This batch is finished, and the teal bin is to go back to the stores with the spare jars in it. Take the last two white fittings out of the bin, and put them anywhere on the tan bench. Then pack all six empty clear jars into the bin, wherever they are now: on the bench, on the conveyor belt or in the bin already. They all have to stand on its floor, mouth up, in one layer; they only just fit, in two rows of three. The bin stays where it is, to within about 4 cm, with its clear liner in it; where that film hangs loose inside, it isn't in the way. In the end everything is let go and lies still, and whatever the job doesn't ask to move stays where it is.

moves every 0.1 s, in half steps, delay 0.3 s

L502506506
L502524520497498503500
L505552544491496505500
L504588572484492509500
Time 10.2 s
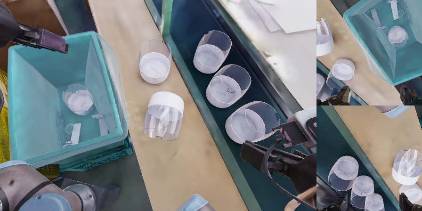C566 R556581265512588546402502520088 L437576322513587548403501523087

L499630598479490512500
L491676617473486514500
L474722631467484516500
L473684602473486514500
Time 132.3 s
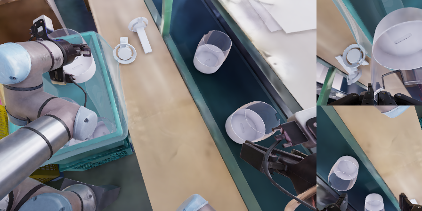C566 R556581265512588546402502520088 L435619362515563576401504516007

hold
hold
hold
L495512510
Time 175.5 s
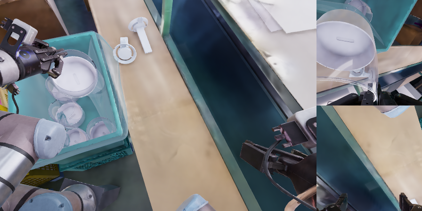C566 R556581265512588546402502520088 L426607344526560576441447561008

hold
L492524502496498495492
L468580503486486481492
L434650494474472462492
L403706476463460444492
L392726457461454436492
L412678457468462449492
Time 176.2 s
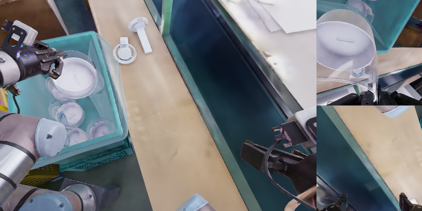C566 R556581265512588546402502520088 L424610344526560575439450561008

L431638456475468457492
L457584467486480473492
L475550478491488484492
L488526487495494491492
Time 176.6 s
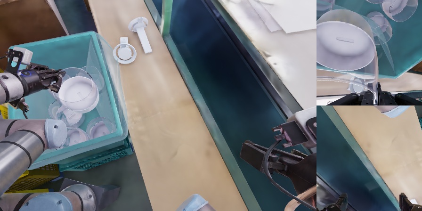C566 R556581265512588546402502520088 L413635341528565570420475555008

L494512493
L497506497
hold
hold
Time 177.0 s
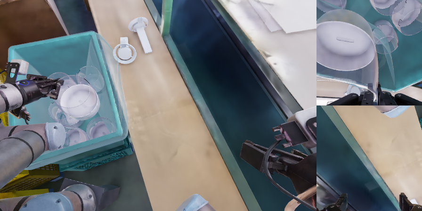C566 R556581265512588546402502520088 L409642338529566569415485551008

hold
hold
hold
L501502504
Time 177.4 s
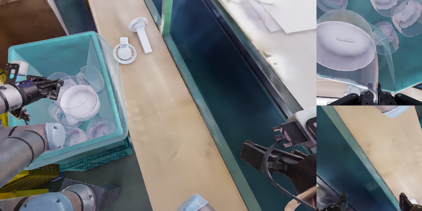C566 R556581265512588546402502520088 L408643338530566569415486550008

L499510517
L497522534
L493540554
L491560576499498498492
L487584591
L484610603
L483636605497498497492
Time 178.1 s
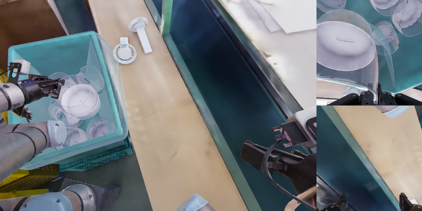C566 R556581265512588546402502520088 L408646341530566569415486550008

L482662603
L482686595497498497492
L484704582
L486714565497498497492
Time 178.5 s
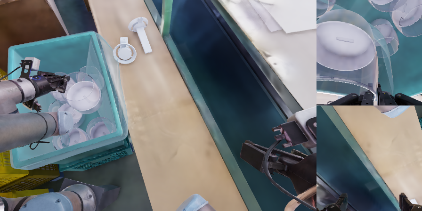C566 R556581265512588546402502520088 L406658353530566569414487550008

L488718545
L491714528497498497492
L495700510
L496678499497498497492
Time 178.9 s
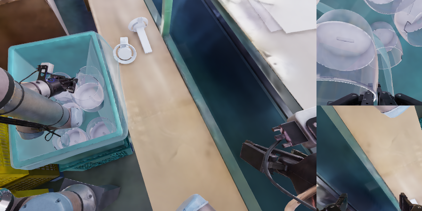C566 R556581265512588546402502520088 L405678362530567568414488549008

L497648490
L499610490
L500570492
L501540496
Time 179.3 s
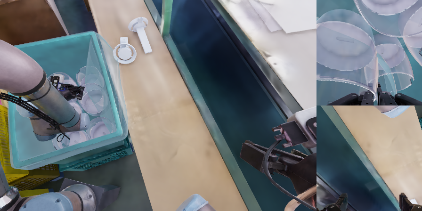C566 R556581265512588546402502520088 L404703365530567567413490549008

L499520498
L500510500
L500504500
hold
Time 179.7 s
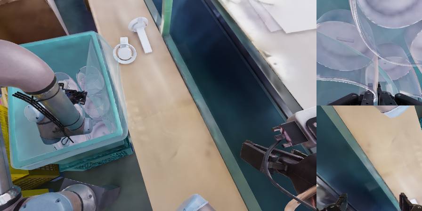C566 R556581265512588546402502520088 L403715364531568567413491549008

hold
hold
L500500500
L500502500
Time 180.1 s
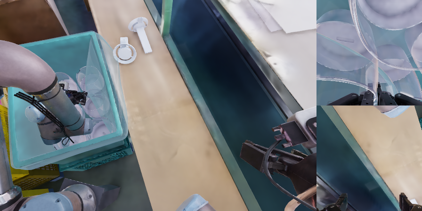C566 R556581265512588546402502520088 L403717364531568567413491549008

L500504500
L500506500
L500508500
L500508500
L500506500
L500506500
L500506500
L500506500
L500504500
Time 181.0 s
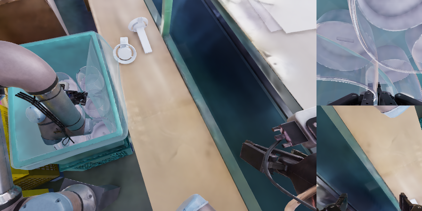C566 R556581265512588546402502520088 L403717364531568567413491549008

hold
hold
hold
hold
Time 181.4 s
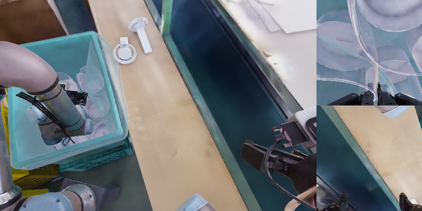C566 R556581265512588546402502520088 L403718364531568567413491549008

L500500500500500500524
L500500500500500500524
L500500500500500500524
L500500500500500500524
L500500500500500500514
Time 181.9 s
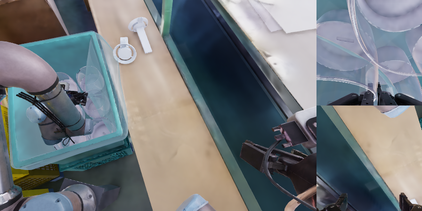C566 R556581265512588546402502520088 L403718364531568567413491549008

hold
L500478500
L500458500
L503420503
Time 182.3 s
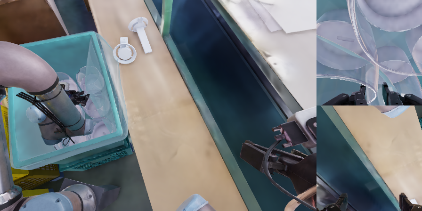C566 R556581265512588546402502520088 L403718364531568567413491549031

L506390507
L510364512
L513348517
L519338522
L520332525
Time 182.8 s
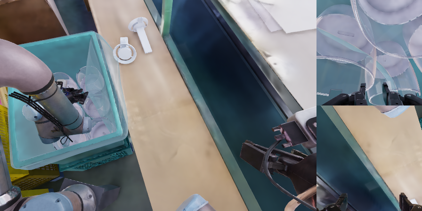C566 R556581265512588546402502520088 L403710365531568567413491548031

L522330527
L525328528
L525328528
L525328528
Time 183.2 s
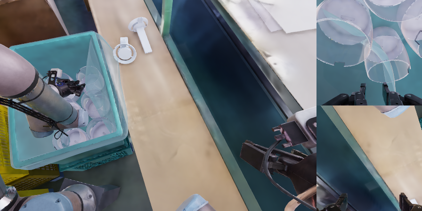C566 R556581265512588546402502520088 L405691367531568567413491548031

L525328528
L525326530
L519368524
L515408514
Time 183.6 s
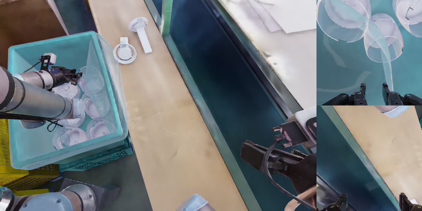C566 R556581265512588546402502520088 L408671371531568567413491548031

L509448508
L505472503
L502486501
L502492501
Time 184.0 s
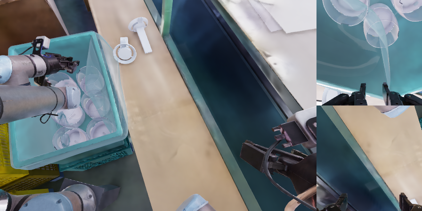C566 R556581265512588546402502520088 L410655374531568567413491548031

L501496502
hold
hold
hold
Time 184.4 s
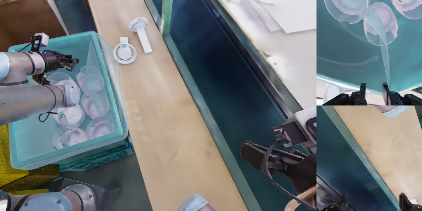C566 R556581265512588546402502520088 L411652374531568567413491548031

hold
hold
hold
hold
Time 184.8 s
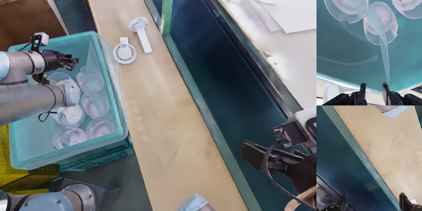C566 R556581265512588546402502520088 L411652374531568567413491548031

hold
hold
hold
hold
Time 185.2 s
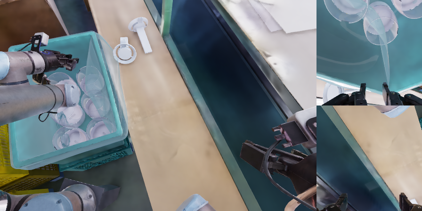C566 R556581265512588546402502520088 L411652374531568567413491548031

hold
hold
hold
hold
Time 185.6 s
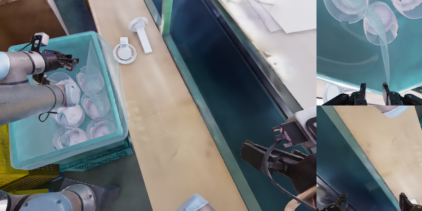C566 R556581265512588546402502520088 L411652374531568567413491549031

done
